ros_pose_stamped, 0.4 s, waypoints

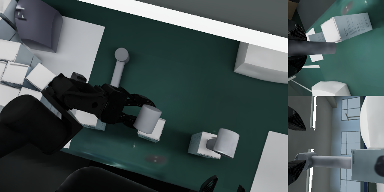R 134 -222 279, 97 -10 21, 10 99 0, 62. L 252 27 285, 9 -72 -68, 93 -18 31, 30. Camera 159 12 964, 20 6 -98, 27 -96 0
right_pose: {position: {x: 0.1343, y: -0.2220, z: 0.2794}, orientation: {x: 0.033, y: 0.629, z: -0.039, w: 0.776}}
right_gripper: {position: 0.0625}
left_pose: {position: {x: 0.2520, y: 0.0270, z: 0.2851}, orientation: {x: 0.744, y: 0.538, z: -0.192, w: 0.348}}
left_gripper: {position: 0.0304}

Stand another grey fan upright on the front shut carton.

right_gripper: {position: 0.0636}
left_pose: {position: {x: 0.2452, y: 0.0191, z: 0.2893}, orientation: {x: 0.718, y: 0.567, z: -0.223, w: 0.337}}
left_gripper: {position: 0.0000}
